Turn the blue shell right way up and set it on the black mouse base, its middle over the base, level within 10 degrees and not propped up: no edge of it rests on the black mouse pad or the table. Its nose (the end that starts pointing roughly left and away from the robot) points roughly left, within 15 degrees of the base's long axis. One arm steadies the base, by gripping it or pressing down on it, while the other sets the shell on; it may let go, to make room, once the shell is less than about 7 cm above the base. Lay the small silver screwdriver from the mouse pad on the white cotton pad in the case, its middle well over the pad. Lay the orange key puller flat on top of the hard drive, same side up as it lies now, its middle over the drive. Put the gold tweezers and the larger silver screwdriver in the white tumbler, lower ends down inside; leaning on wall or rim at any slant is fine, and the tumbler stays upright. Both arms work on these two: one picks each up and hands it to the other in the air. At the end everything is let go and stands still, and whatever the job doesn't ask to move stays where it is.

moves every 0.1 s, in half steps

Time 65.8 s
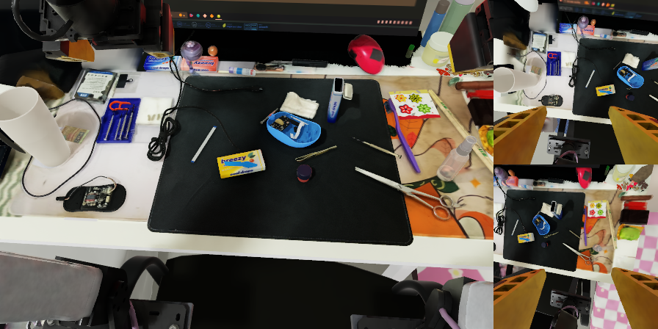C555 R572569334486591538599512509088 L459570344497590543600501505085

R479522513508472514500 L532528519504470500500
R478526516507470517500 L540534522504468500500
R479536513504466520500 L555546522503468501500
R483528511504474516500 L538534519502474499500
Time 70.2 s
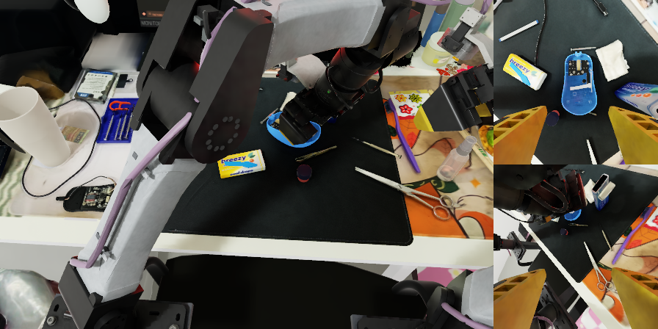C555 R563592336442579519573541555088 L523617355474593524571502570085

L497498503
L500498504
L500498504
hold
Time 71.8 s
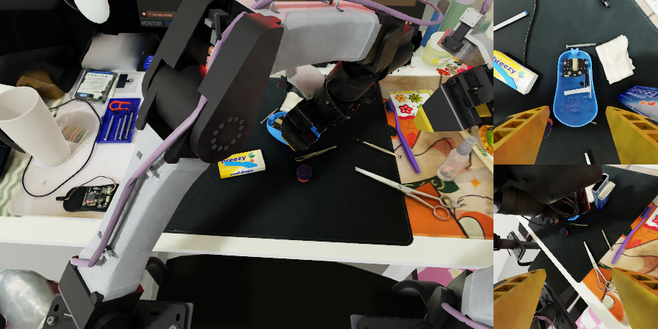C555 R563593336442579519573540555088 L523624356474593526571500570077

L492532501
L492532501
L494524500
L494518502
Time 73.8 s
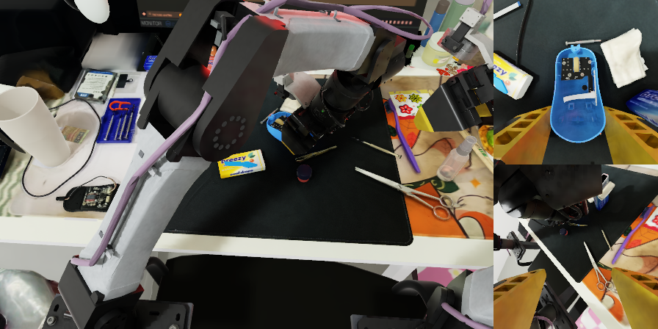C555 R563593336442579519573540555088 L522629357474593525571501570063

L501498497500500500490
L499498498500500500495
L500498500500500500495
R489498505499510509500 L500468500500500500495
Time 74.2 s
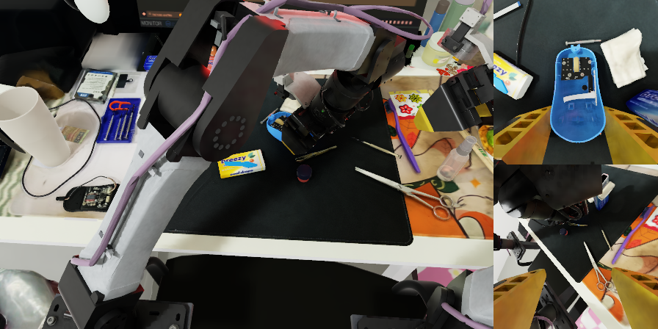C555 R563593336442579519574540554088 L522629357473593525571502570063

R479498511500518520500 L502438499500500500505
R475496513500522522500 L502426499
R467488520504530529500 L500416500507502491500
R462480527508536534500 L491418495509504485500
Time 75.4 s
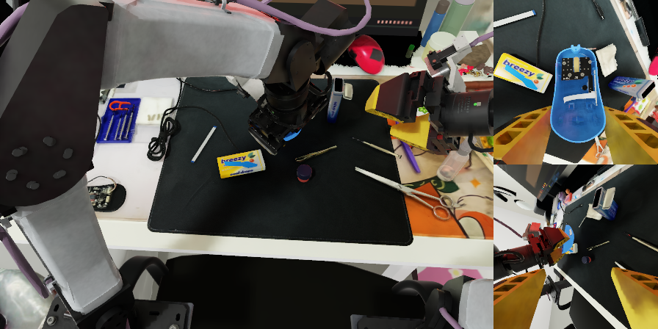C555 R547597341428552545562578511088 L514614349511591540570465562063

R456458545502518547500 L528424530544514434500
R457454542502514547500 L527422528544514434500
R457452542501508548500 L526418526544514434500
R454454539497502549500 L528412525546514435500
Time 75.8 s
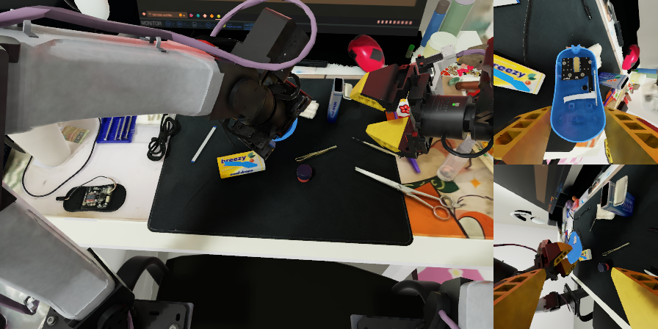C555 R540597345422539549544590499088 L512611348533580549561442554063

R453456537495494550500 L527408523548516434500
R452462535492490553500 L527404523550516433500
R452462531492486553500 L524400520549516431500
R452458529494484552500 L523394519551516431500
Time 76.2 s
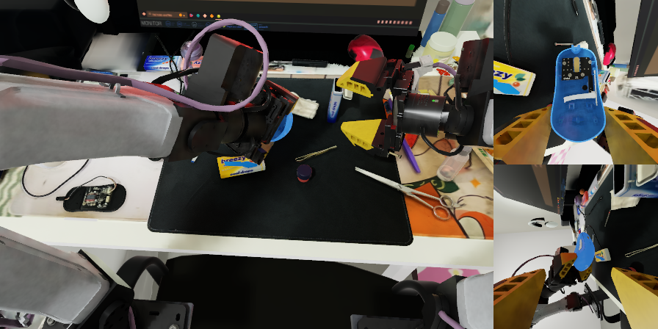C555 R533598350413524544520597487088 L511610348553564556546423544063

R450452530499484548500 L520386517553516430500
R447446529503484542500 L520382516553516430500
R440442527508486534500 L518376512553516430500
R436440527514490527500 L515372509556516431500
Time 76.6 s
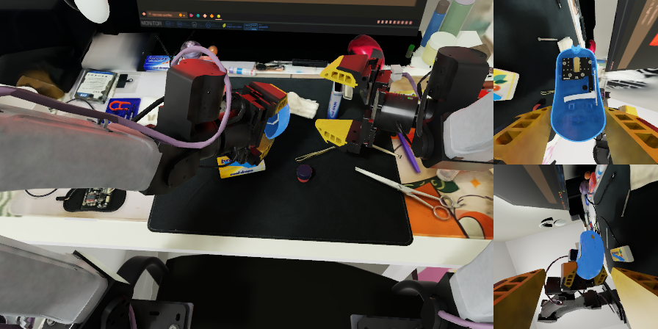C555 R525598354408509537500597476088 L510606348568542560526409533063

R435442525519494518500 L516384508548512445500
R445446530522500510500 L516398508539510460500
R456448534522504506500 L516408508533508471500
R474456531521506504500 L512420508528506479500
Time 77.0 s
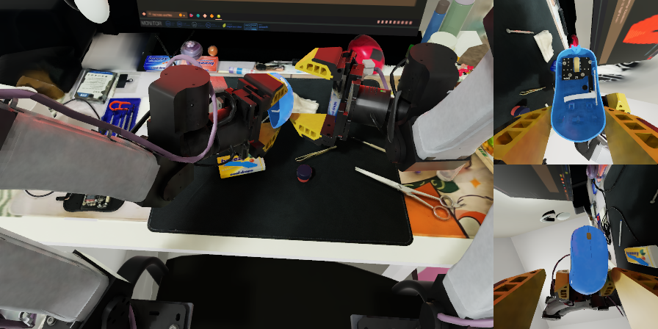C555 R515595355405503533496597477088 L512599349575526561514404523063

R478466529518508501500 L507436506523504484500
R480474526516506502500 L505442507520502485500
R476474525516506502500 L505446507521502487500
R478476525515504500500 L504454505517500489500
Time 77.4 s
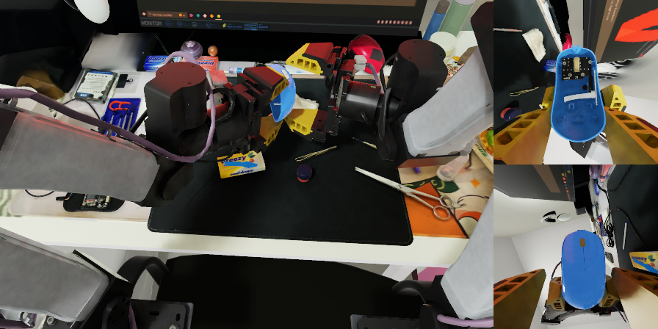C555 R512595357406503533495597477088 L513596349576520562510402519063

R481474521515506500500 L503464503514500492500
R481472521515504500500 L501474502509500496500
R481476521515504500500 L500484500506500498500
R483476520515504500500 L500492500
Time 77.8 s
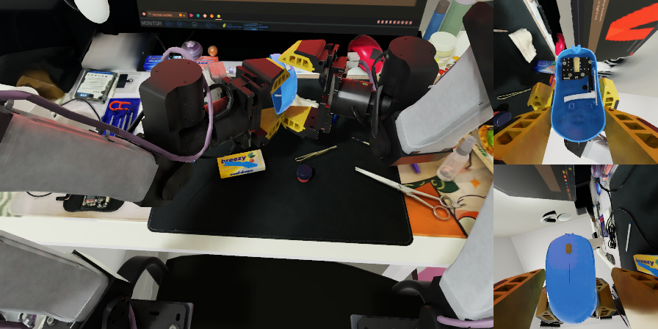C555 R509594358406503534495598478088 L513592350577515562507401514063

R488478518513504501500
R494482516513504501500
R497480514513504501500
R497480514513504501500
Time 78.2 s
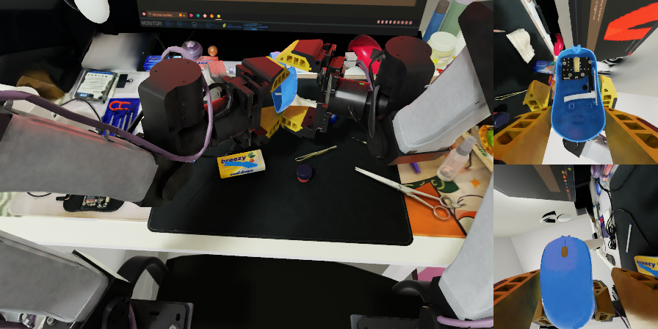C555 R509594359406503534495597478088 L513591350577514562507401514063

R497476514513504501500
R496478510513502501500
R498484505512502502500
R499488503509500501500
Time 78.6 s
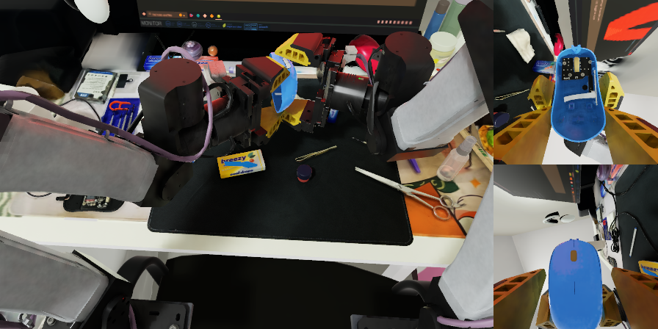C555 R508592360406501535494598482088 L513591350577514562507401514063

R501494502
hold
hold
hold
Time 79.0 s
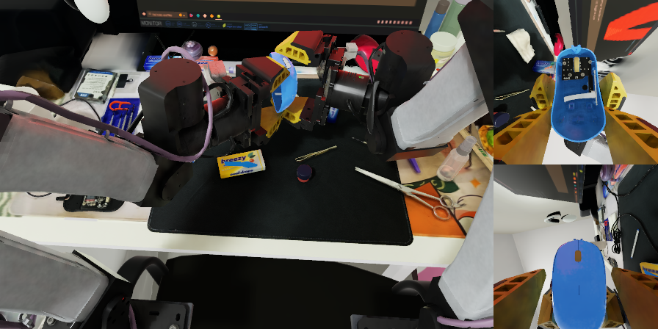C555 R508591360406500535494599484088 L513591350577514562507401514063

hold
R504502500500500500494
R510502502500500500494
R510500502500500500488
R507500501500500500488
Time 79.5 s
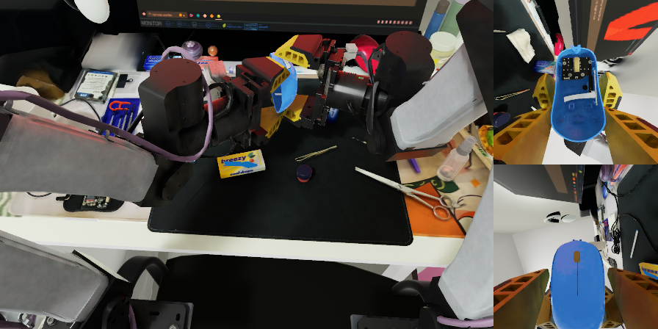C555 R508592361406500535494599484075 L513592350577514562507401514063

R505500502500500500488
R504500500500500500488
R504500500500500500488
R506500500500500500488
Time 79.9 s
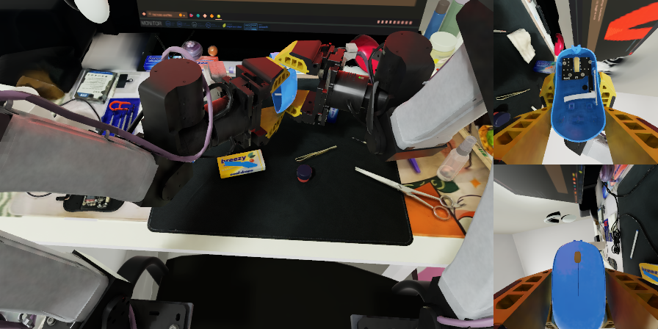C555 R508592361407500535494599484059 L513592350577514562507401514063

R504500500500500500488
R504500500500500500488
R504500500500500500494
R504500500500500500494
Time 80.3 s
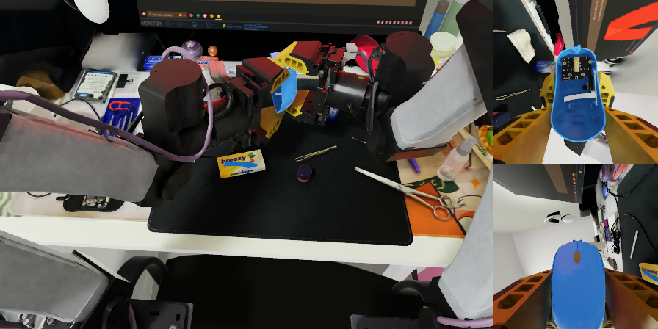C555 R509592361406500535494599484058 L513592350577514562507401514063

R504500500500500500494
R504500500500500500504
R504500500
L500500500500500500524
L498500501500500500524
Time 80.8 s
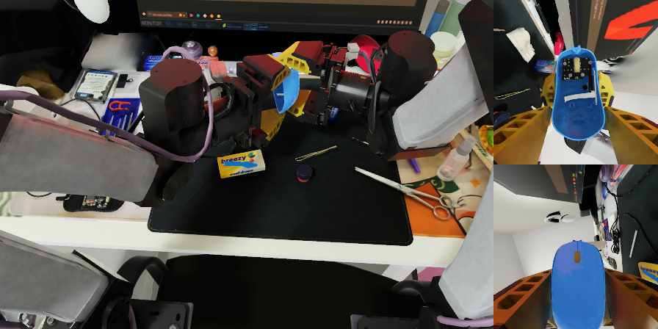C555 R510592361407500536494599484058 L513592349577514562507401514078

L498500501500500500515
R490500496
R490500496
R490500496
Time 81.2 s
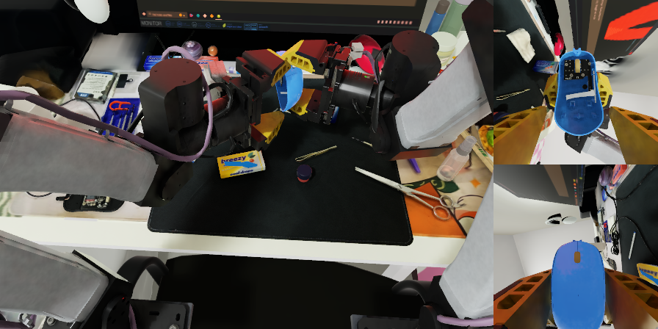C555 R511592361407500536494599484058 L513592350577514562507401514086

R506500489501498497500 L475498482
R526502480505496496500 L453496466498498501500
R538504473507496495500 L437494448
R520504470511490489500 L431506449489500505500
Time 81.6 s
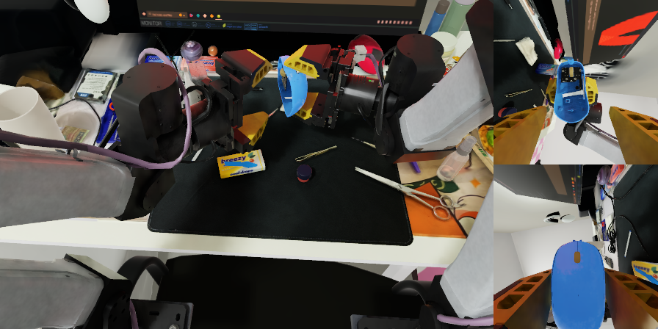C555 R513593360406501535496599486058 L505588347575512565506401512086

R489500470518484486500 L428526457477500507500
R470494469523480484500 L429544460468500511500
R460498471525478481500 L430558458462502512500
R459498476525478481500 L431566455458502513500
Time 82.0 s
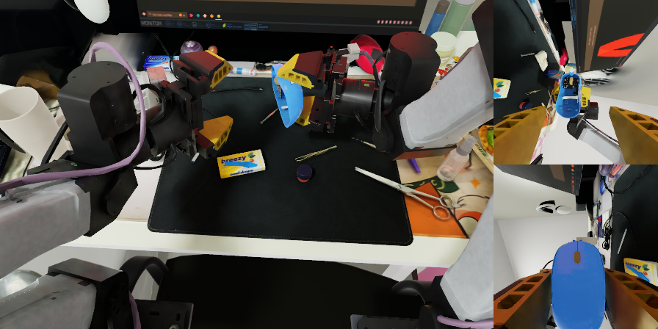C555 R509595356404506527505600496058 L491589344570520569508402520086

R460498478525480481500 L432566457455502512500
R461500475524480479500 L434560456457504512500
R460502473524478479500 L436546457458504509500
R463502474522480480500 L438536457464506507500
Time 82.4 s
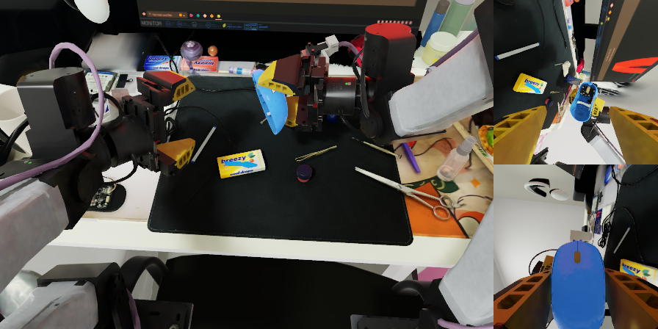C555 R502595354402513518515598510058 L476596341563537568512409539086

R464504476522480480500 L439534454464506507500
R463506474522480480500 L441534453464506507500
R466504475522482480500 L444534454466506506500
R466504475524482479500 L445534452465508504500
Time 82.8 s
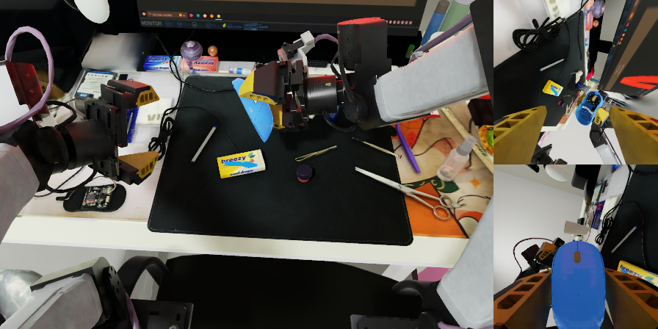C555 R495597351402520509522595523058 L461600338556551565514417554086

R466502475524482479500 L445532452467506503500
R466502475524482479500 L447526453468506502500
R466502475523482477500 L448522455471506504500
R468506475521482478500 L445524456471504504500
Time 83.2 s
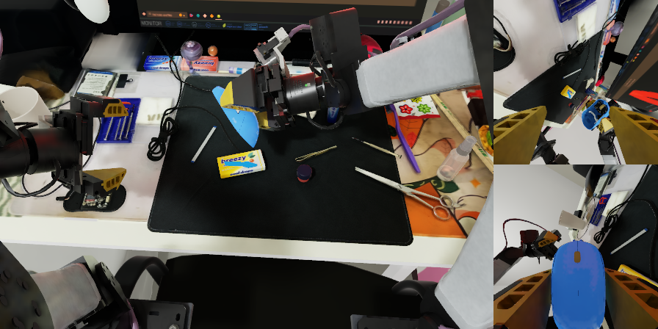C555 R488598348404529502527588538058 L448604335552563558515427566086

R470506476519482479500 L443524457469502504500
R470510476519482479500 L441526458467500505500
R470514476519482477500 L439524458466500506500
R469520474516484476500 L440524460466498506500
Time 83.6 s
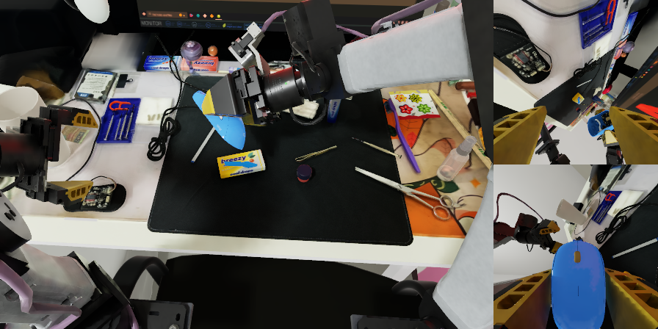C555 R482597346407537498530579553058 L434608332546572551516437576086

R469524474516484476500 L438524461466498506500
R470528476515484474500 L437526459463496505500
R471528478515484474500 L438526461465496504500
R472524479515484474500 L436526462462494503500
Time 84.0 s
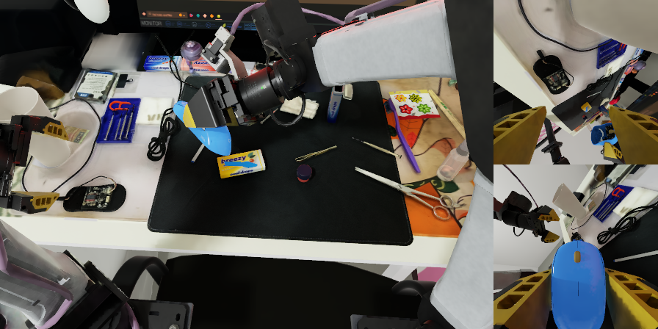C555 R475599343412547494532569565058 L421612328540582542516449585086

R473524477515482474500 L435524460462494503500
R475524478515482474500 L438522461462492503500
R469526474518480471500 L466516466471494499500
R464528472522478469500 L496508471481498495500
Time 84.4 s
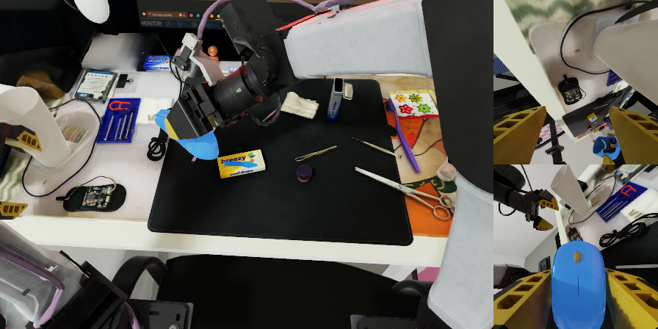C555 R468601340418556492531556577058 L409615326533588533515461591086

R459530470525476466500 L517504478485500491500
R459530470526476465500 L520500481489500489500
R462532471526476463500 L519500483491500489500
R464532472528476462500 L520500485491500489500
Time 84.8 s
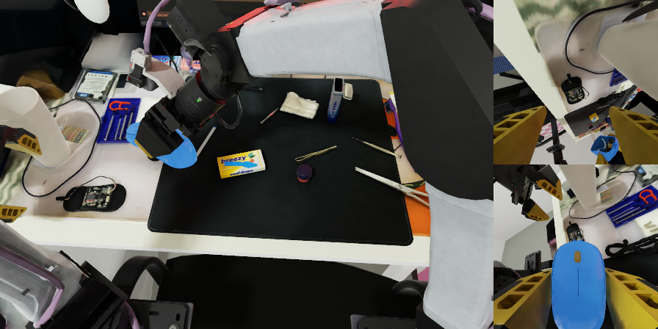C555 R457603336427568491525538589058 L409615324534589530514463592086

R465534474528476462500 L517498489492500490500
R467534473529476460500 L510498493495500493500
R472532475527478460500 L506498498
R482530477522482465500
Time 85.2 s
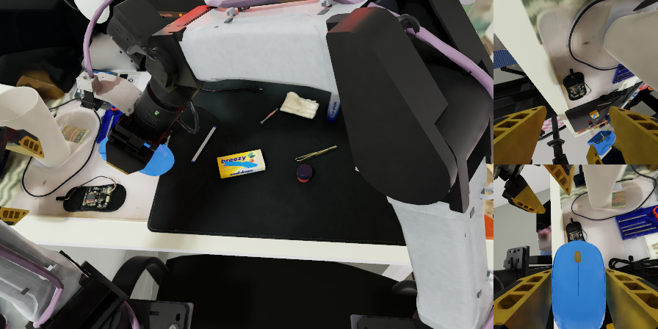C555 R447605332438578495515518597058 L411615323537589528513465593086

R492528482519486468500
R508526488511492474500
R510522492508494477500
R508520492504494479500
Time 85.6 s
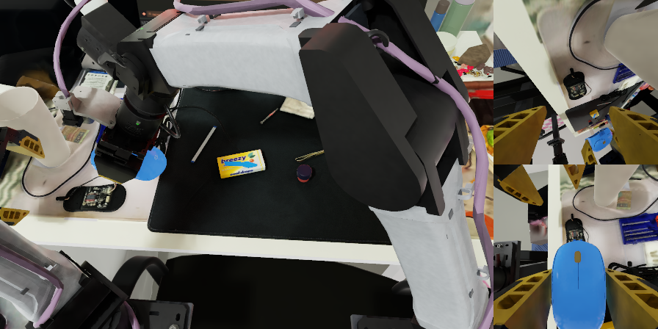C555 R445607331446584499510507599058 L411615323537589528513465593086

R502516490505494481500
R500516485506494482500
R503516481503494481500
R502516484503494481500
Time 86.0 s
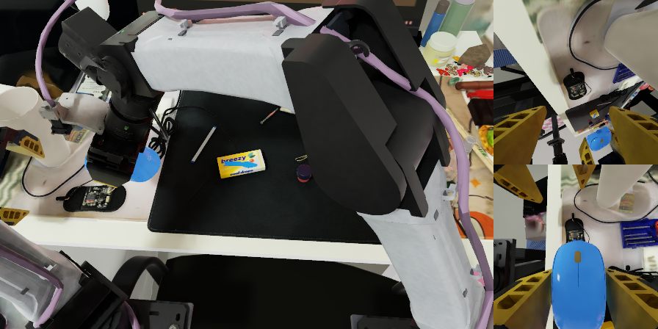C555 R442608330449586501506502600058 L411615323537589528513465593086

R504514490504496483500
R511516491500498485500
R518514490496500486500
R517512493495500489500
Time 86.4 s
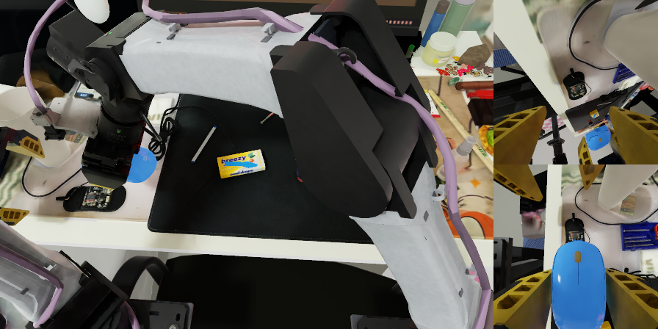C555 R441608329452588503504498600058 L411615323537589528513465593086

R517512493494502492500
R514510492494502492500
R512510493495502493500
R509508496496502495500
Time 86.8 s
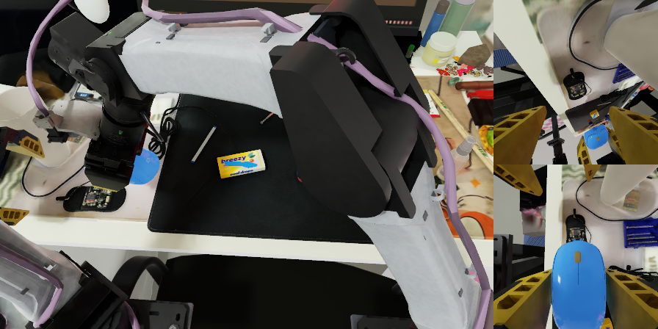C555 R442609329454589502503500600058 L411615323537589528513465593086

R506504498
hold
hold
hold
hold
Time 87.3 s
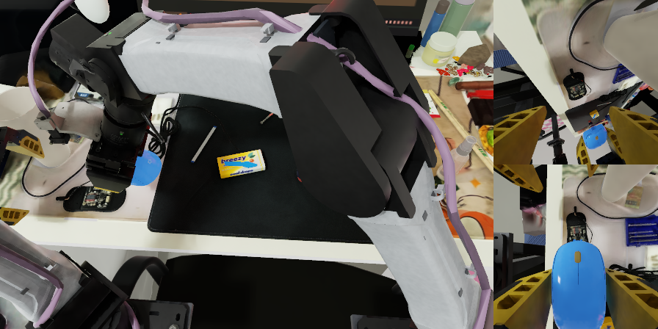C555 R443610328455589501504500600058 L411615323537589528513465593086

R500500500500500500490 L504510500500498500460
L507518501500498500460
L510528502500498500460
L514534498499498498460
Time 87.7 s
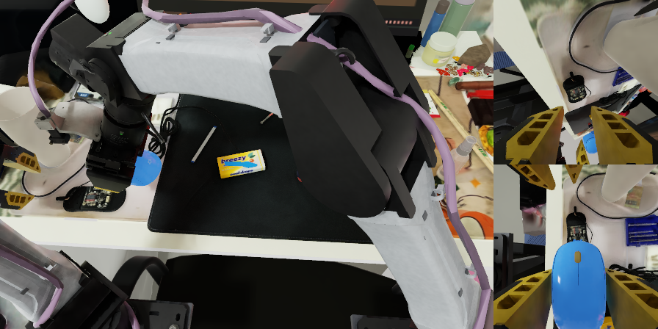C555 R443610328455589501504500600058 L410617323535589529513465593026

L517538499499498498464
L518538501499498498485
L516538502
L516536502
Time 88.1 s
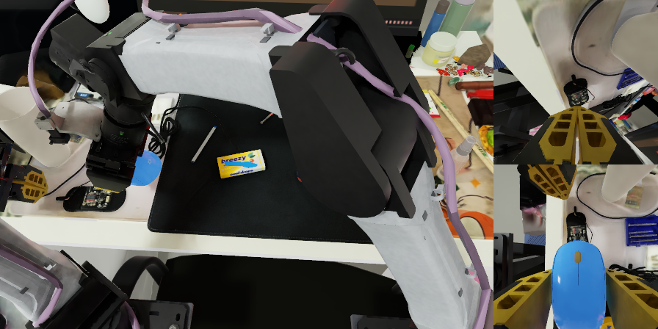C555 R443610328455589501504500600058 L412622324535589529512465593000

L514538503
L514538503
L514540503
L512540503
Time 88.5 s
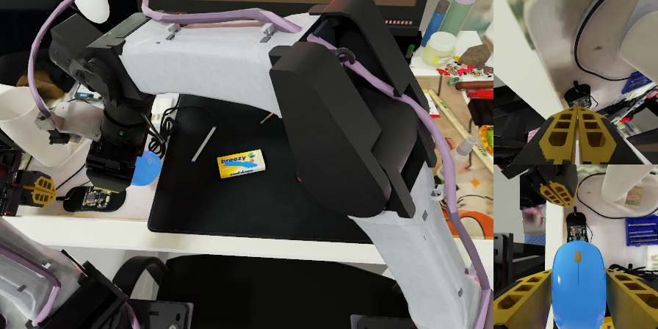C555 R443610328455589501504500600058 L413627324535589529512465593000

L512540503
L512538502
L514534496
L517530489
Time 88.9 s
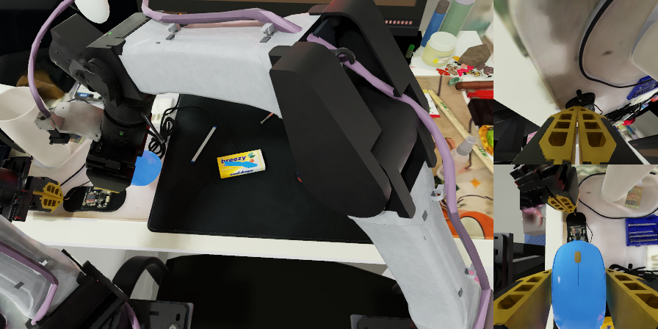C555 R443610328455589501504500600058 L413632325535589529512465593000

R486518502 L515520489
R472536501 L514514492
R460550502500498500490 L511508495
R454550500 L513508495
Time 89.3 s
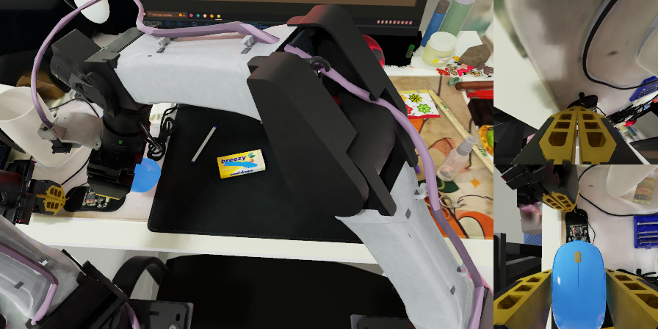C555 R440617328458591500503502600058 L413633325534589529512465593000

R453536502502496506490 L514508492
R463512505505498507490 L514508492
R466502508506498508490 L512506493
R467500505506498508490 L508504494
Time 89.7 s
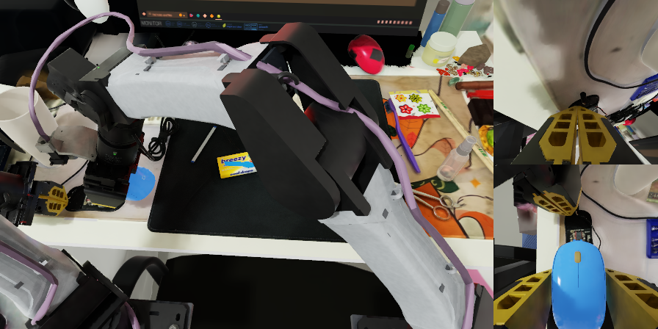C555 R437621328458591499502502600058 L415634324535589530511464593000

R469506504505498507490 L506504493
R472512501502498506490 L504504494
R475512502 L503504492
R475508502 L501504493
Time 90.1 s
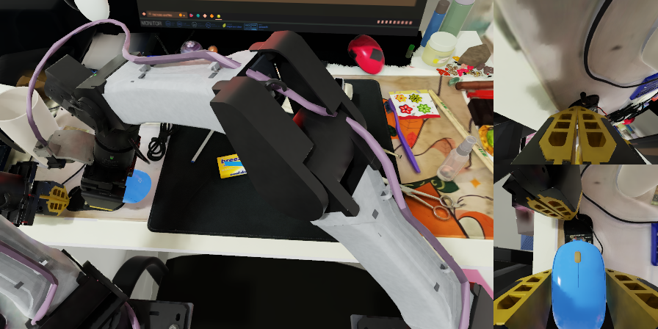C555 R435624329458591499501502600058 L415634325536588530511464593000

R473506503502498506490 L501504493
R475504502502498506490 L501504493
R478500500502498506490 L501502493
R484498498 L501502493
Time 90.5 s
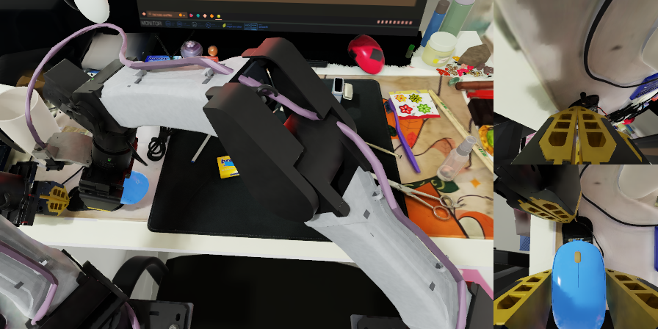C555 R433626329457591499501502600058 L415634325536588530511464592000

R485494500502498506490 L502502495
R485492500502498506490 L502502495
R487494499502498506490 L502502495
R486494497 L502502495
R488496498 L503502497
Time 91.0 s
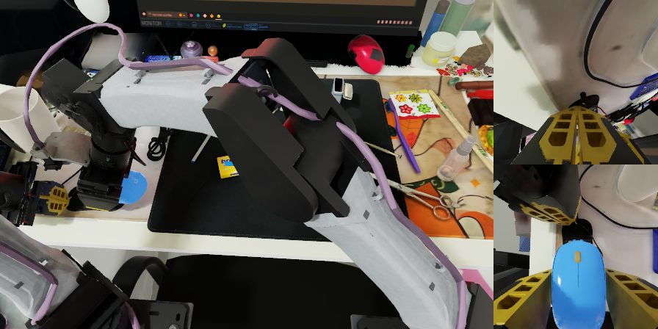C555 R432625329456590499501501600058 L415634325536588530511464592000

R491496499 L503502497
R496498500 L502502495
L502502495
L502502495
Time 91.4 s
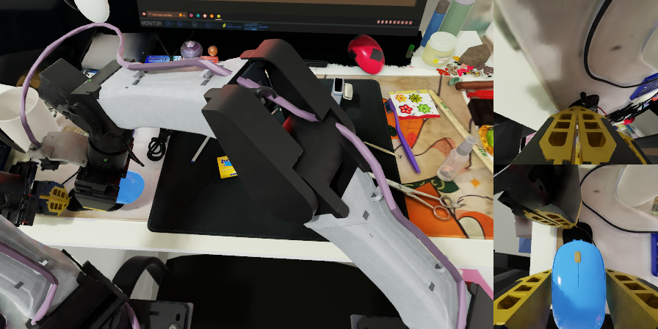C555 R431625329455589500500500600058 L415634325536588530511464592000

L503502497
L502502495
L506506493
L507510491
L507510491
L505510491
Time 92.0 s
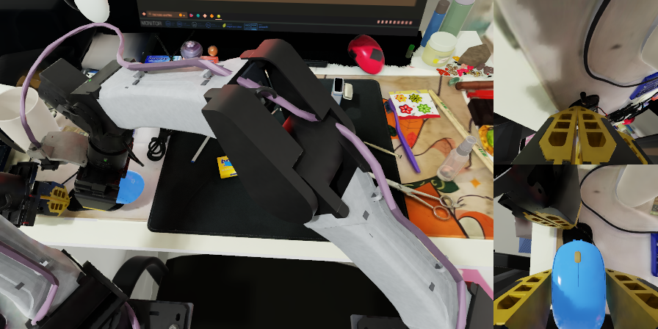C555 R431625329455589500500500600058 L415634325535588531511463592000

L505510491
L505510491
L505510491
L505510491
L505510491
L505510491
L505510491
L507510491
L505510491
L505510491
L505510491
L503498497
L498488501
L490458498
L478430494
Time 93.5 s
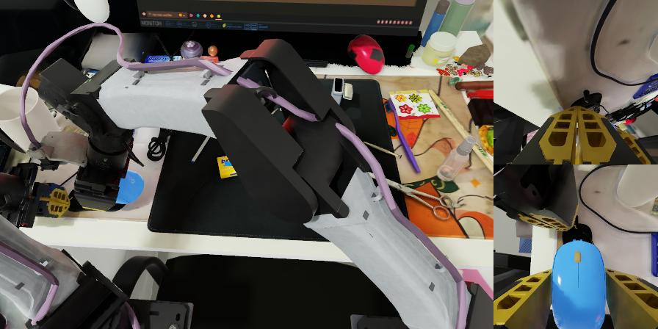C555 R431625329455589499500501600058 L416633323537589527511467594000

L475430502
L476442510506500504500
L487462510506500504500
L487468510508500503500
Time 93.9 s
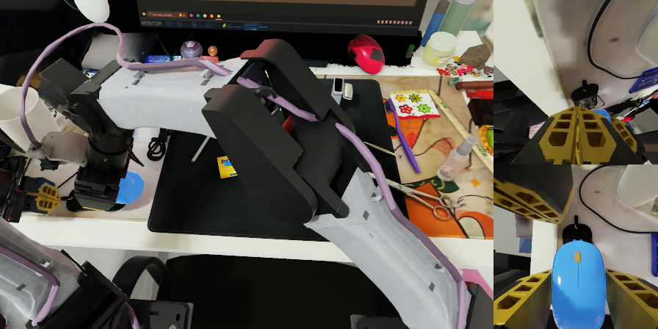C555 R431625329455589499500501600058 L415628321539589525510469595000

L482468514509500505500
L463444509511500506500
L445420504512500508500
L439412500512500508500
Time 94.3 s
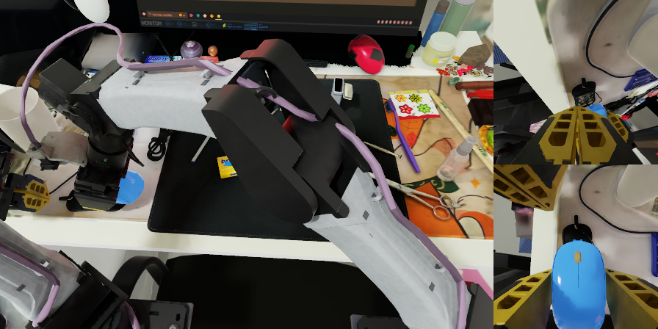C555 R431625329455589499500501600058 L411623321538589526509468594000

L432424503509502507500
L427440507508502503500
L420454510505502502500
R489502500 L416464512
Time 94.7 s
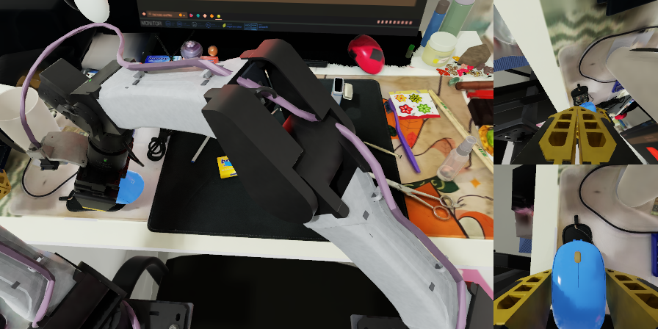C555 R431625329455589499500501600058 L399616321536589527509467594000

R478504500 L418464511504504500500
R470504502 L420464512507504501500
R473500498 L439468510507504501500
R467498494 L468476507506502500500
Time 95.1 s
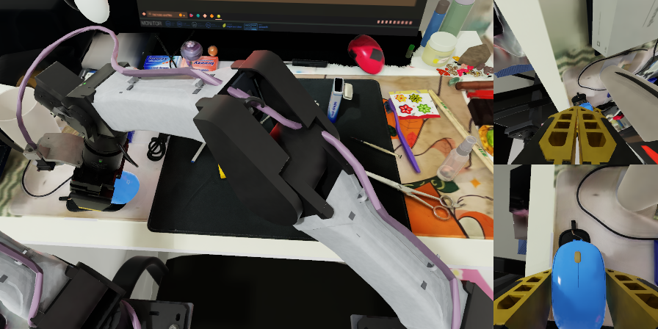C555 R428627330455589499500501600058 L388613322536589527510467594000

R460496493 L489480505
R459498496 L492482506
R472508495 L488482507506500504500
R486514493 L487484510506500504500
